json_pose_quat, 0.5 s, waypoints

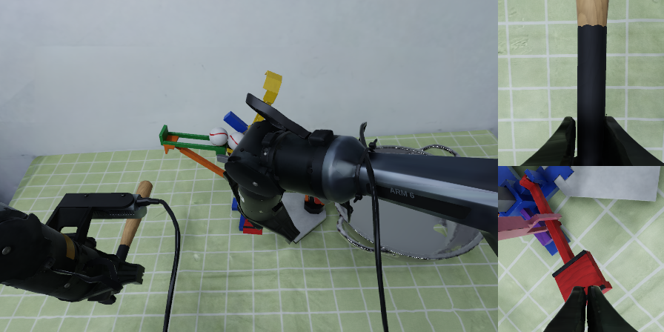R 321 22 120, 33 6 -94, -69 -66 -28, 0. L 202 232 148, 26 0 -96, -4 -100 -1, 15. Camera 13 14 547, 71 4 -70, 0 -100 -7
{"right": {"position": [0.321, 0.022, 0.120], "rotation": [0.093, -0.902, 0.399, -0.139], "gripper": 0.000}, "left": {"position": [0.202, 0.232, 0.148], "rotation": [0.002, -0.991, 0.018, -0.133], "gripper": 0.015}}

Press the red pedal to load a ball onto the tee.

{"right": {"position": [0.338, 0.028, 0.115], "rotation": [0.085, -0.905, 0.388, -0.150]}, "left": {"rotation": [0.001, -0.991, 0.017, -0.133], "gripper": 0.000}}
